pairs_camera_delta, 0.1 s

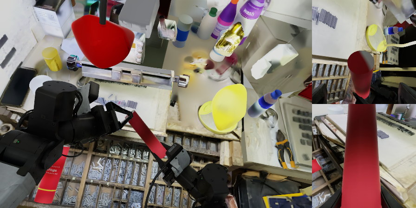R 8 138 613, -69 -54 48, 71 -64 30, 35. L -98 41 538, 61 -9 79, 72 -35 -60, 75. Camera 732, 13 -48 -87

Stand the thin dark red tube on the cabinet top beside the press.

R: position x=+0 y=+0 z=+0 rotation rx=+0.1 ry=-0.1 rz=+0.0 grip=-10 | L: position x=+16 y=+4 z=+20 rotation rx=-1.5 ry=-0.6 rz=+0.0 grip=-1
